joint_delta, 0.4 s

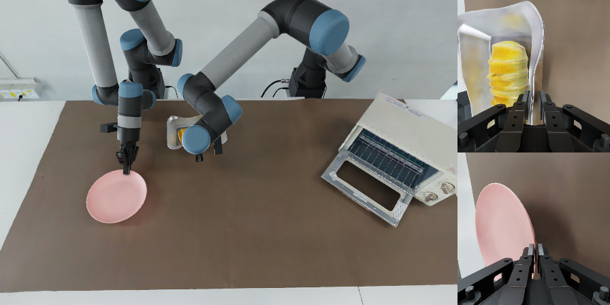R joints -190 -63 138 -208 -90 90, 556 -377 66, 68 -13 -72, -71 13 -69, 4. L joints -231 -42 62 -90 -117 -143, 460 -125 82, -55 -6 -84, 83 9 -55, 13. Camera 1043 -41 890, -56 3 -83, 3 100 2

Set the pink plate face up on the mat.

R501464503521497499496 L499486496508506496500
